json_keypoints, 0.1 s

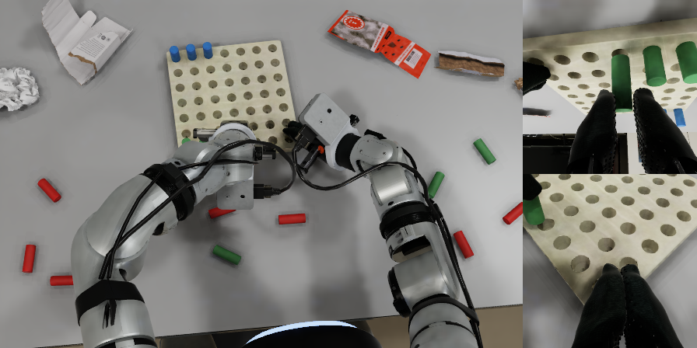R 407 -61 23, 59 64 -49, 74 -67 1, 0. L 391 21 58, 52 -8 -85, 13 99 -2, 12. Camera 7 31 963, 34 -4 -94, -11 -99 0
{"right": {"points": [336.5, -138.0, 81.7, 399.7, -54.0, 22.9, 414.6, -67.4, 23.2]}, "left": {"points": [329.5, 31.4, 160.4, 393.4, 37.4, 57.8, 389.1, 5.5, 58.3]}}

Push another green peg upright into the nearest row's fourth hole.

{"right": {"points": [333.4, -140.3, 76.0, 395.0, -57.7, 13.7, 409.8, -71.2, 13.7]}, "left": {"points": [329.9, 32.6, 153.6, 392.8, 32.7, 50.9, 390.2, 12.9, 51.3]}}
